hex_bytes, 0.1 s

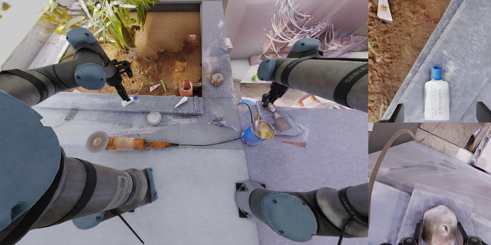R 479 608 360, 10 97 -24, 92 0 38, 45. L -334 551 392, 0 100 0, 51 0 -86, 87. Camera 648, -2 93 37, 100 2 0

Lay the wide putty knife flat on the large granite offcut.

7F58027C68067F07FF40180080080080080080000D
